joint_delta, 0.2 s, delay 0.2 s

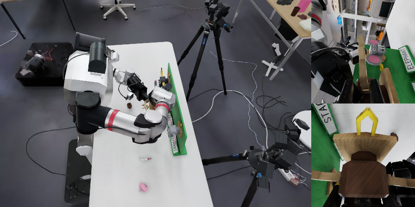R joints -95 -49 87 -98 -104 39 64, 329 55 272, -10 58 -81, -99 1 12, 57. L joints 2 26 -15 -105 126 46 -75, 268 51 267, 44 -90 4, -13 -11 -99, 23. Camera 231 -695 1285, 7 57 -82, 99 -13 0

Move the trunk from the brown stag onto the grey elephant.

R500500501500502502501459 L553603453580551561398501
